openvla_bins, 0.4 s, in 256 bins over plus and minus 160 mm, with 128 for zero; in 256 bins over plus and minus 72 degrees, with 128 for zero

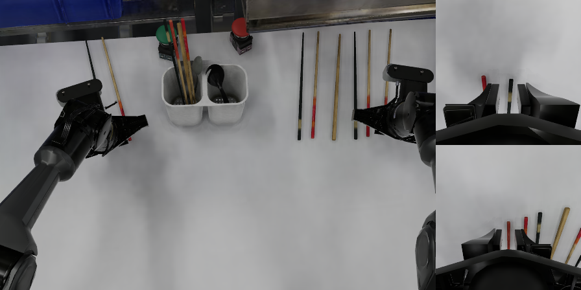R 320 -37 1048, 4 5 100, -99 -15 4, 20. L -202 -10 1035, -4 9 100, -95 31 -6, 21. Camera 1019, 0 -31 -95

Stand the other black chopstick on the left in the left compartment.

128 128 128 128 128 128 57 128 128 128 128 128 129 66
